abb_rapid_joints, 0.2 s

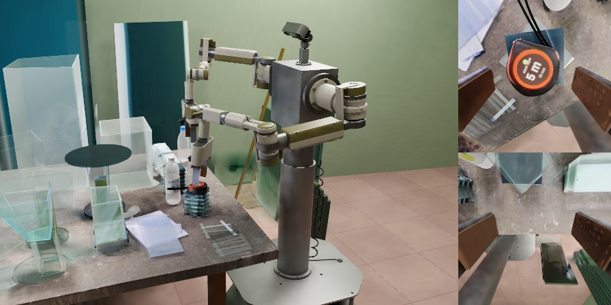R joints 4 46 -112 -86 -91 -113, 424 -286 253, 0 0 -100, 0 -100 0, 83. L joints 7 89 -69 100 -82 149, 468 -1 163, 9 -7 -99, -61 -80 0, 84. Camera 945 1676 913, -32 -88 -34, -94 34 0
T_ROB_R: MoveAbsJ [4.3,45.8,-111.7,-86.3,-91.3,-112.8], vmax, fine, tool0;
T_ROB_R: g_MoveTo 82.8;
T_ROB_L: MoveAbsJ [6.8,88.9,-69.3,99.9,-81.6,148.6], vmax, fine, tool0;
T_ROB_L: g_MoveTo 83.6;

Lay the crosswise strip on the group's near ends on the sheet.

T_ROB_R: g_MoveTo 83.9;
T_ROB_L: MoveAbsJ [4.9,83.9,-75.7,100.1,-82.5,137.8], vmax, fine, tool0;
T_ROB_L: g_MoveTo 74.1;
